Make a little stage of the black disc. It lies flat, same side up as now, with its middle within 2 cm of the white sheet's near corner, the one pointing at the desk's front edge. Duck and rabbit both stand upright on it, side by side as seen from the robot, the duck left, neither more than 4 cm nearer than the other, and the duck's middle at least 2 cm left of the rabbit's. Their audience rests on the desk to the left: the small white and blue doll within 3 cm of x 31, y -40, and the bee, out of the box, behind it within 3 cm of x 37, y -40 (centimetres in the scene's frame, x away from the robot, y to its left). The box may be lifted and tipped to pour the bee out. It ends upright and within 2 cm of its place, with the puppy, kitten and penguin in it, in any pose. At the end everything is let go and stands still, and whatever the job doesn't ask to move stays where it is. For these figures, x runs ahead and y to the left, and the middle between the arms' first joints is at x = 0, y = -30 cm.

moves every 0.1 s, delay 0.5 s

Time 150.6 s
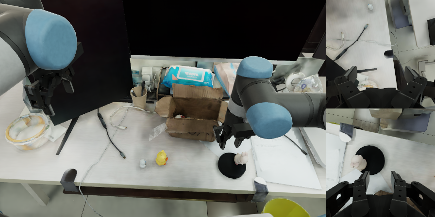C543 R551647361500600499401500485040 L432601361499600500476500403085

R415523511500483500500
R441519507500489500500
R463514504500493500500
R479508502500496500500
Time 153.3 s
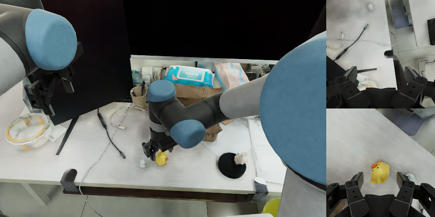C543 R498669367500600501415500448061 L432601361499600500476500403085

R502501499500500500464
R502501499500500500469
R502501499500500500470
R502501499500500500470
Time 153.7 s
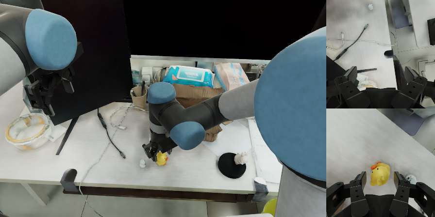C543 R498670367500600500415500448044 L432601361499600500476500403085

R502501499
R502501499
R502501499
R502501499
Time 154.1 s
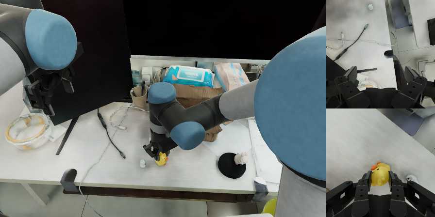C543 R499670367499600500414500448030 L432601361499600500476500403085

R502491499
R502482499
R502474499
R501469499
R500474500
R500480501
R500487501
R500492502
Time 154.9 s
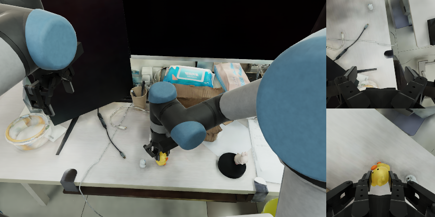C543 R499669367499600500414499448030 L432601361499600500476500403085

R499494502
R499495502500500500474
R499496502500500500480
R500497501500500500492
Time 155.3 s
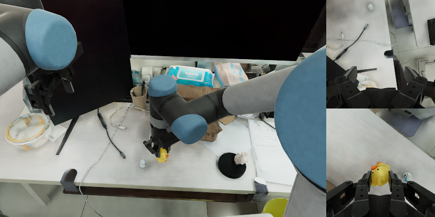C543 R499663366500600499414499448030 L432601361499600500476500403085

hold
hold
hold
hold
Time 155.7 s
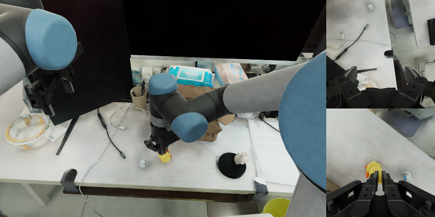C543 R499662367500600500414499448001 L432601361499600500476500403085

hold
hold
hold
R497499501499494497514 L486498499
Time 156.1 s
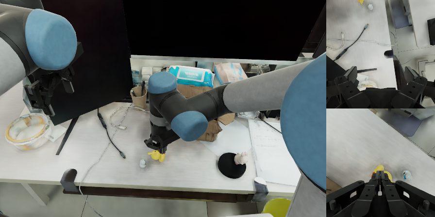C543 R499662367500600499414499448001 L432601361499600500476500403085

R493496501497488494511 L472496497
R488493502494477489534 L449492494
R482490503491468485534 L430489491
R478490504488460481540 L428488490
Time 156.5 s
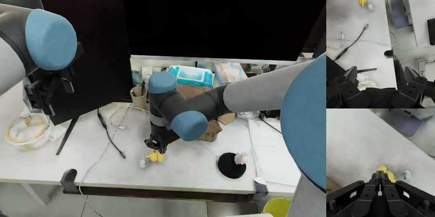C543 R499662367500600500414499448001 L432601361499600500476500403085

R476490504487456479540 L432488490
R474495504486453478536 L451491492
R474499505485452477523 L468494495
R474505505485452477514 L483497497
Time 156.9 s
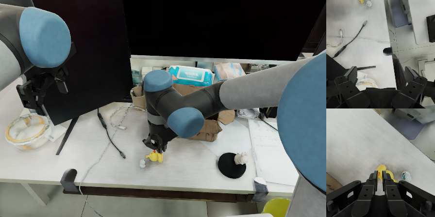C543 R498661367504600498419502441011 L426600360499600500476500403085

R474510505486453478506 L492498499
R477511504488459481500 L496499500
R480511503490466484500
R486509502493476489500
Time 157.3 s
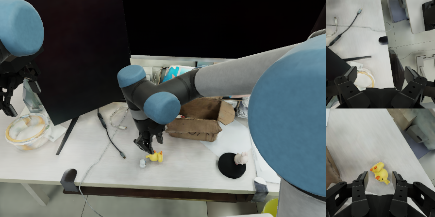C543 R492658369525597493450507414052 L409597357499600500476500403085

R491506500495485493500
R494505500497492496500
R496504499498496497500
R497503499
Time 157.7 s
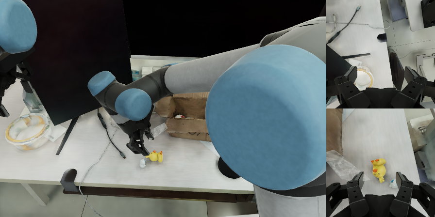C543 R486660370544590497486504401058 L407597357499600500476500403085

R498503498
R499502498
R499501499
hold
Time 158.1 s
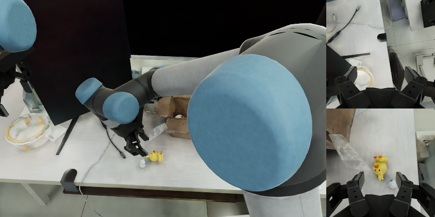C543 R485661370549587499498501400058 L407597357499600500476500403085

hold
hold
hold
hold
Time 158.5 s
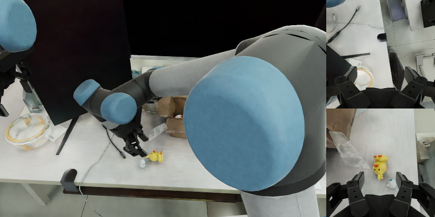C543 R484661370550586499499500400058 L407597357499600500476500403085

R507512500500502501500
R514525501500503501500
R519533500500503501500
R522537500
R522537499
R522536499
R517527499
R512518499
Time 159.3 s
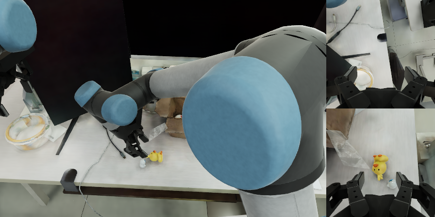C543 R485663370550587499498500400058 L407597357499600500476500403085

R508510499500500500460
R505505500500500500460
R504503500500500500460
R503502500
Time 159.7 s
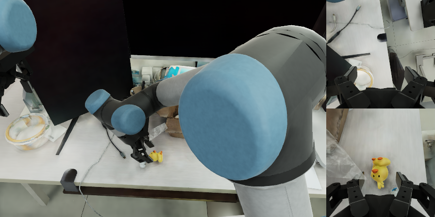C543 R490673370549587498496500400058 L407597357499600500476500403085

R502501500500500500460
R502501500500500500466
R501500500500500500467
R500500500500500500468
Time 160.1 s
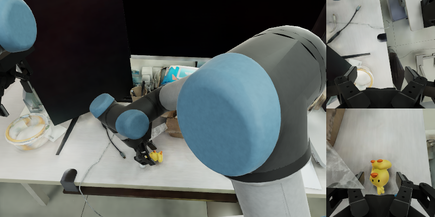C543 R491675370549587498496500400048 L407597357499600500476500403085

R500499500500500500468
hold
hold
hold
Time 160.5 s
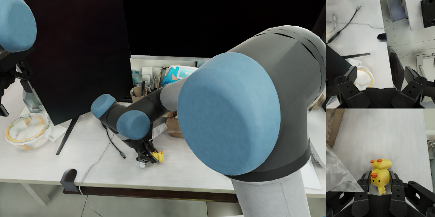C543 R492675370549587498496500400032 L407597357499600500476500403085

hold
R493489501
R487478501
R482470502
R478465502
R482471501
R487479501
R491487500
R494493500
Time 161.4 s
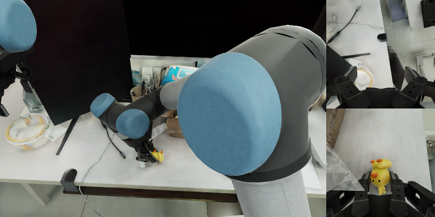C543 R491673370550587498496500400032 L407597357499600500476500403085

R496495500
R497497500
R498498500
hold
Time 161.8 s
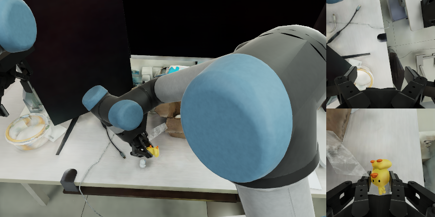C543 R487667370550587498496500400032 L407597357499600500476500403085

hold
hold
hold
hold
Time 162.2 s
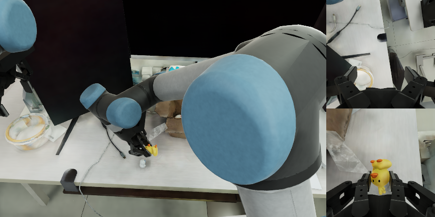C543 R487666370549587498496500400032 L407597357499600500476500403085

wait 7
R500497488
R499492477
R501490474502503500490
R503489475505505500490
R509488479513512501490
R515488483521519501490
R523486487530526502490
R530485489537532502490
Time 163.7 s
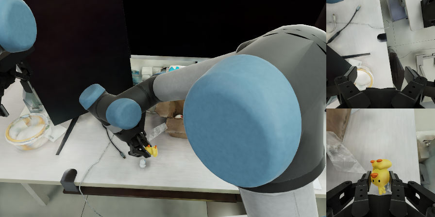C543 R487665368549587498496500400032 L407597357499600500476500403085

R535483490541536502490
R539482490544539502490
R541482490545540503490
R542483490546540503490
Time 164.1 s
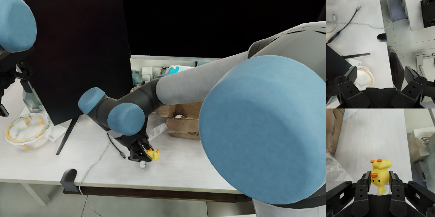C543 R489662363549587503485512402032 L407597357499600500476500403085

R543484491546540503490
R543486492547540503490
R545488493547540503490
R545489494547540503490
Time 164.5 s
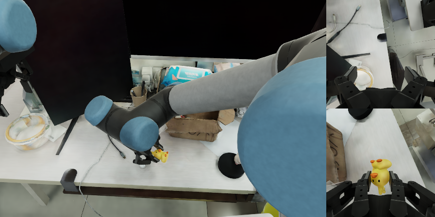C543 R497659361550585516460539417032 L407597357499600500476500403085

R547492495546540503490
R548493496546539503490
R549496497546539502490
R550498497546540502490
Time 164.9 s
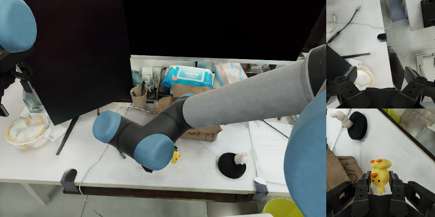C543 R509655359556577531434564460032 L407597357499600500476500403085

R552500499546540502490
R553503499546540502490
R554505500546540502490
R554507500546540502490
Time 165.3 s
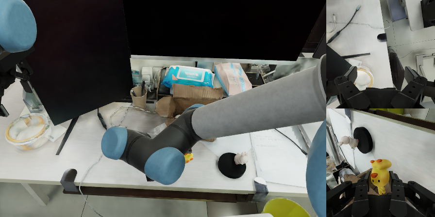C543 R521653359565566538427567510032 L407597357499600500476500403085

R555508501546540502490
R555509501546540502490
R549509500542537501490
R542510500539534501490
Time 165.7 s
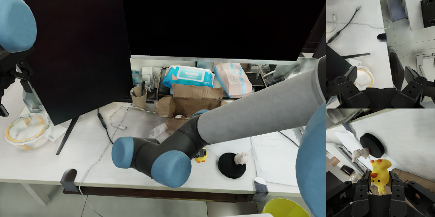C543 R531653359575555538434554552032 L407597357499600500476500403085

R533513500529526501490
R526516500520518500490
R517520501512511500490
R510525501506506500490
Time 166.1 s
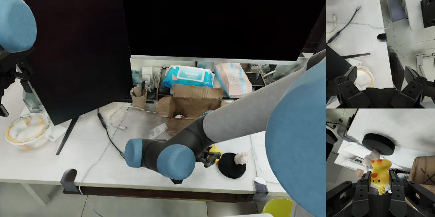C543 R544655359585544530457525587032 L407597357499600500476500403085

R506525501503503500490
R503524500
R502518500
R501512500
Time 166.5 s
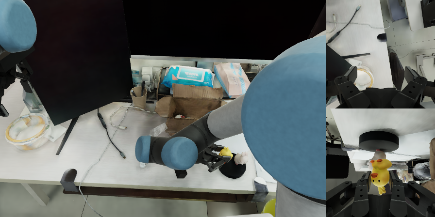C543 R553658360590540520478500598032 L407597357499600500476500403085

R501507500500500500516
R500504500500500500516
R500502500500500500516
R500502500500500499516
